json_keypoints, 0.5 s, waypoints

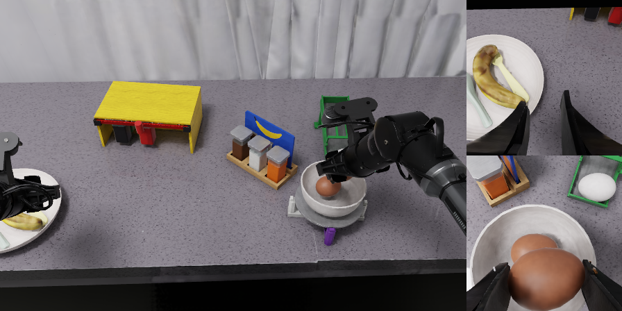R 320 -209 148, 51 13 -85, 27 -96 2, 54. L 231 338 185, 74 11 -66, 14 -99 0, 30. Camera -251 0 726, 72 0 -69, 0 -100 0
{"right": {"points": [259.5, -224.2, 250.8, 310.1, -173.0, 147.9, 330.3, -244.4, 149.0]}, "left": {"points": [142.4, 325.6, 264.6, 234.9, 313.5, 185.1, 227.9, 363.2, 185.3]}}

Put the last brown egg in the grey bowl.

{"right": {"points": [253.1, -218.3, 240.4, 300.7, -167.6, 136.6, 320.6, -234.3, 136.5]}, "left": {"points": [142.3, 325.7, 264.5, 234.8, 313.6, 184.9, 227.7, 363.5, 185.1]}}
